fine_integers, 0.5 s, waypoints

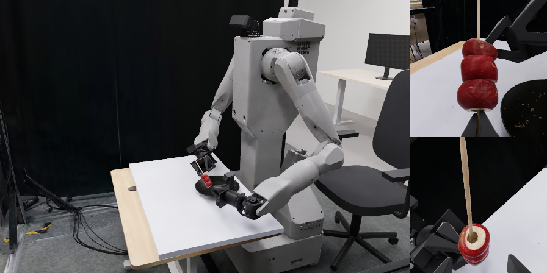R 429 266 139, 34 94 -6, 75 -31 -59, 41. L 420 349 98, 42 -91 0, -91 -42 -1, 1. Camera 872 1497 780, -32 -88 -34, -94 34 0
42948,26622,13860,-16458,-4990,-9786,4063,41982,34908,9842,15242,-9769,15256,145

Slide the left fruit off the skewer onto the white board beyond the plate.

42938,27104,13837,-16424,-4985,-9776,4096,41892,34987,9789,15277,-9823,15190,0
